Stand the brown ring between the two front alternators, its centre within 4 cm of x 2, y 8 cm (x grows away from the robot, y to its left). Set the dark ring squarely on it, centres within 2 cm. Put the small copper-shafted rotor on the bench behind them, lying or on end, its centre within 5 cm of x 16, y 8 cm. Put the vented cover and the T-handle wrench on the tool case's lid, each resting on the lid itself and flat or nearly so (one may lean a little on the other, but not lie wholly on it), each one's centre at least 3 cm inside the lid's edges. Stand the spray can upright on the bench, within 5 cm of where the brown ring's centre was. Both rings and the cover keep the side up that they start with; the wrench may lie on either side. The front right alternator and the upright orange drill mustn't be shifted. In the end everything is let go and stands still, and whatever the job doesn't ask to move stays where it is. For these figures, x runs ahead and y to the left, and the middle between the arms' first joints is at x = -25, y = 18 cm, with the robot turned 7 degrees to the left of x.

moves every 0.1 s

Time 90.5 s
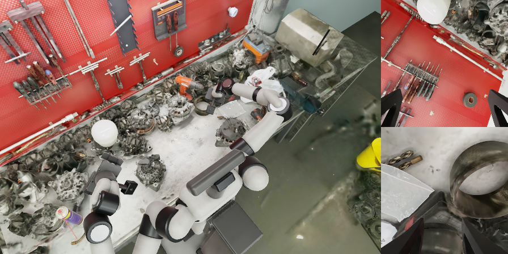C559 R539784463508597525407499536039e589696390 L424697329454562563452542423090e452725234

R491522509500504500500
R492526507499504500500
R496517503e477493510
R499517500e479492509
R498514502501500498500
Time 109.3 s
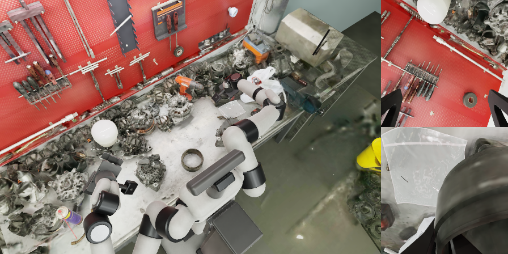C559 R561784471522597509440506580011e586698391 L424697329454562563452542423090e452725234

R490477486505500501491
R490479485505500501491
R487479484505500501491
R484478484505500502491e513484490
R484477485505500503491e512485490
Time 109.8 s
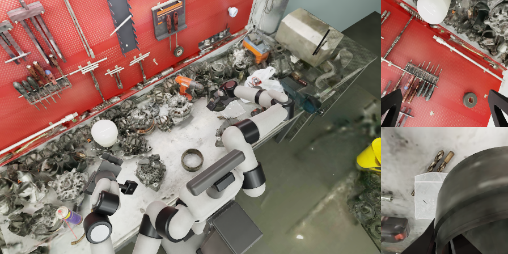C559 R552782456520597510438505579011e591691387 L424697329454562563452542423090e452725234

R486479484505501502491
R489483482504501501491
R486484481503500501491
R482481484505499502491
R481479486506499502491
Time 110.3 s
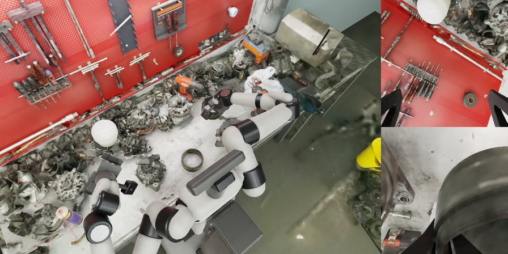C559 R544780440519598509438505578011e593686384 L424697329454562563452542423090e452725234

R483481485505499501491
R484484484505499501491
R484485482505499500491
R483487482505499500491
R483488482504498500491
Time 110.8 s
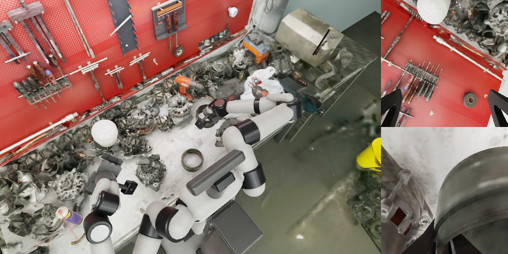C559 R536779426519598510436505577011e594685383 L424697329454562563452542423090e452725234

R481490482505498500491
R480491480505497500491
R479493478504497500491
R480495478504497500491
R480496479504496500491
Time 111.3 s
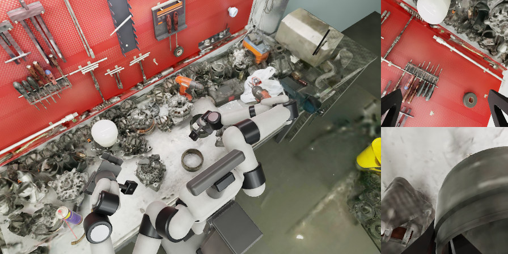C559 R528780411521597512433506574011e592690384 L424697329454562563452542423090e452725234

R480497478504496500491
R480497476504495500491
R480497476505494500491e483503507
R481496476505493501491e481498507
R480493481506492502491
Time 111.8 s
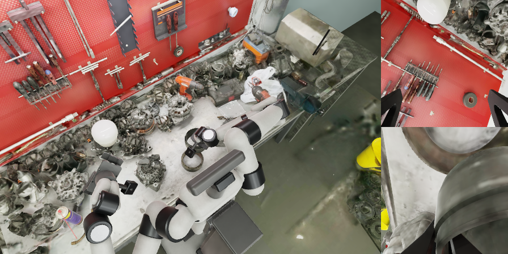C559 R522783393524596514426509566011e586695387 L424697329454562563452542423090e452725234

R483491485507491503491
R488492479505490503491
R492493485502494502491e490490502
R493493489502493503491e493486501
R492491496505492505491
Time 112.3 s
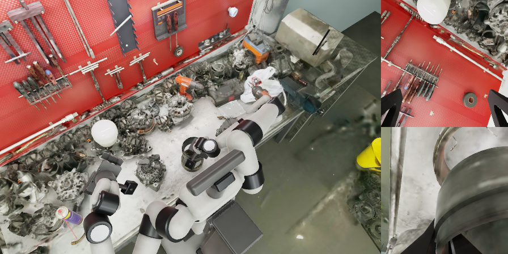C559 R521783382521596519417507555011e581693388 L424697329454562563452542423090e452725234

R494492494504491505491
R495495491502492504491
R495496495502493504491
R496497500503495504491
R495496502503496504491e498490499
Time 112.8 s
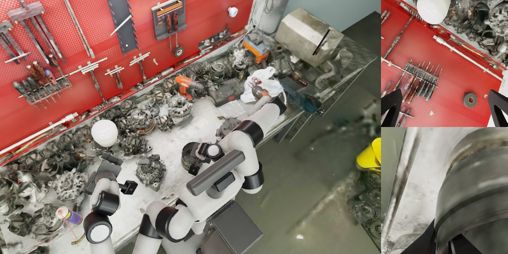C559 R521784376516597520411505546011e582692387 L424697329454562563452542423090e452725234

R495497503502498504491e496491500
R494499505503498503491
R494501507503498503491
R496502505502498502491
R495502506503499502491
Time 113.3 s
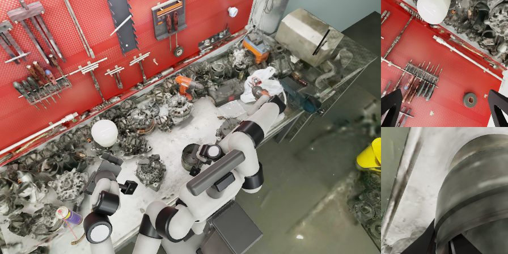C559 R521786375515597521410504543011e581691388 L424697329454562563452542423090e452725234

R496500506503500502491
R495498505502500503491
R496497506502500502491
R496496506e498495500
R496496506
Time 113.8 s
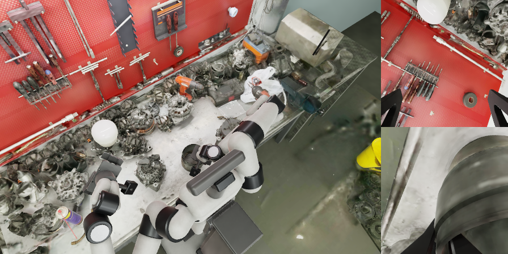C559 R521786375514597521410504543011e580691388 L424697329454562563452542423090e452725234

R496497506502500502491
R496497505
R497498504
R497498503
R498498503
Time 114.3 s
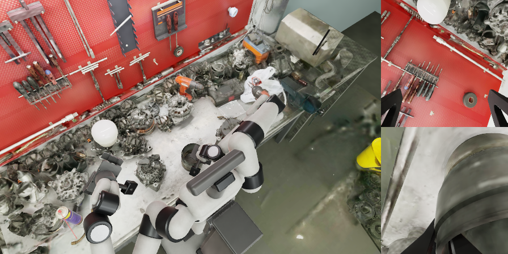C559 R520786376513597522410502543011e580690388 L424697329454562563452542423090e452725234

R499499503
hold
hold
hold
hold
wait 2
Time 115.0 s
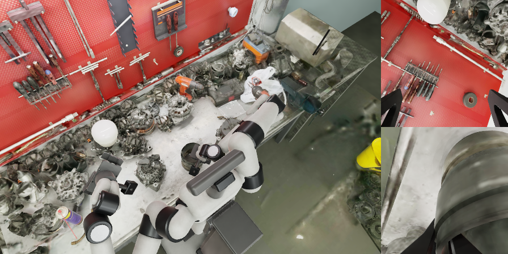C559 R520786376513597522410502543011e580690388 L424697329454562563452542423090e452725234

R500499500500500500540
R500499500500500500540
R501487500499501499540
R505478498498501498533
R501472508496503498520
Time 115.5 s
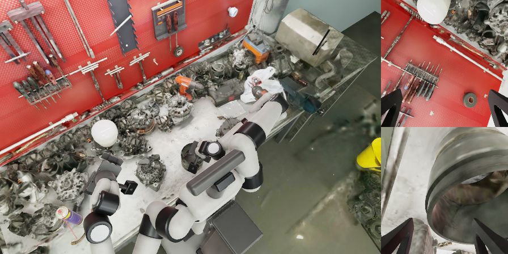C559 R518778379510597523410499543065e582686386 L424697329454562563452542423090e452725234

R500475516495506498509
R495483522495508498500e503484496
R491490519493509498500e495492503
R483494524494508500500
R480498523494508500500
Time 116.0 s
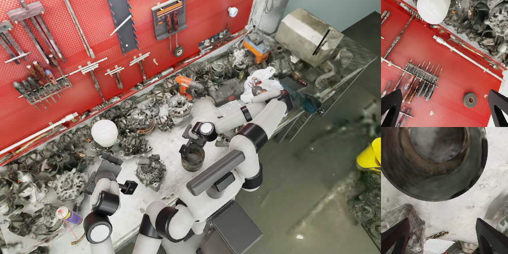C559 R510768393510598517417499555069e583680386 L424697329454562563452542423090e452725234

R483504517492508499500
R481505515493508499500
R479505515494508500500e479509512
R478506515493508500500e478510512
R476504518494508501500
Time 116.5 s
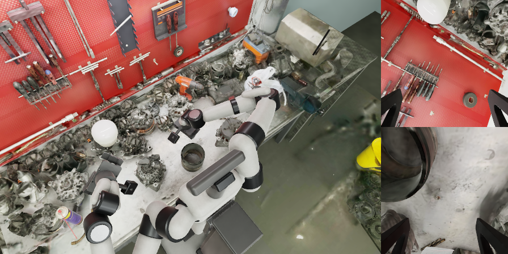C559 R498768405509599508425501567069e574685392 L424697329454562563452542423090e452725234

R473501520496508502500
R478507514494508501500
R479509514493508501500
R477507517494509501500
R476508516494508501500
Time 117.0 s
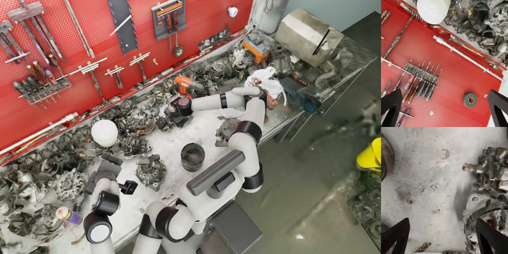C559 R485767418503600504435499576069e565691396 L424697329454562563452542423090e452725234

R476509514494508502500
R477509515494508503500
R480510514494508502500
R483510511494507501500
R486510506495505501500
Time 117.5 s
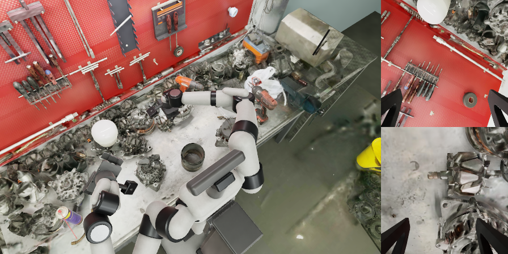C559 R474767429497600500447498585069e555698398 L424697329454562563452542423090e452725234

R492508500496502501500
R495509500497502500500
R495509502497503500500
R495508503497503500500
R496508501497502500500
